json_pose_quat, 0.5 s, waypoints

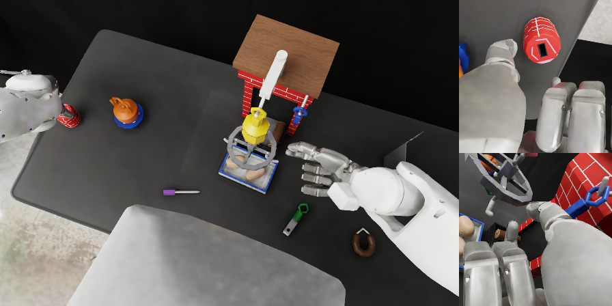R 451 -73 221, 10 99 -3, 1 2 100, 23, tips -45 -82 195, -43 -110 194, -22 -77 96, -3 -81 91, 17 -87 82. L 447 541 89, -14 9 -99, 59 81 0, 70, tips -51 64 198, -51 146 197, -17 82 97, 2 84 90, 22 86 82. Camera 197 -12 875, 30 9 -95, 28 -96 0
{"right": {"position": [0.451, -0.073, 0.221], "rotation": [0.032, 0.041, 0.715, 0.697], "gripper": 0.023, "thumb": [-0.045, -0.082, 0.195], "index": [-0.043, -0.110, 0.194], "middle": [-0.022, -0.077, 0.096], "ring": [-0.003, -0.081, 0.091], "little": [0.017, -0.087, 0.082]}, "left": {"position": [0.447, 0.541, 0.089], "rotation": [0.079, -0.309, -0.948, -0.023], "gripper": 0.070, "thumb": [-0.051, 0.064, 0.198], "index": [-0.051, 0.146, 0.197], "middle": [-0.017, 0.082, 0.097], "ring": [0.002, 0.084, 0.090], "little": [0.022, 0.086, 0.082]}}

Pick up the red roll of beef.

{"right": {"rotation": [0.032, 0.041, 0.715, 0.698], "gripper": 0.026, "thumb": [-0.045, -0.083, 0.194], "index": [-0.042, -0.109, 0.193], "middle": [-0.022, -0.078, 0.096]}, "left": {"position": [0.440, 0.546, 0.051], "rotation": [0.080, -0.308, -0.948, -0.024], "gripper": 0.073, "index": [-0.051, 0.145, 0.197]}}
